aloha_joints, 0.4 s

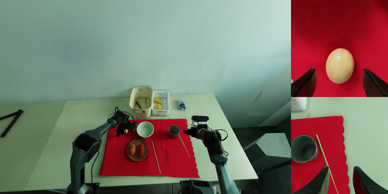R joints -6 61 -46 -1 47 1, 265 -336 217, 56 -7 -83, -14 -99 0, 31. L joints -29 121 -85 8 56 80, 383 120 59, 15 9 -98, -91 41 -10, 61. Camera -76 -53 920, 67 0 -75, -3 -100 -3
[-0.500, 2.110, -1.489, 0.143, 0.969, 1.400, 0.61, -0.106, 1.065, -0.809, -0.011, 0.826, 0.015, 0.31]

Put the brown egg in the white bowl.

[-0.492, 2.152, -1.464, 0.152, 0.900, 1.394, 0.61, -0.106, 1.065, -0.809, -0.011, 0.826, 0.015, 0.32]
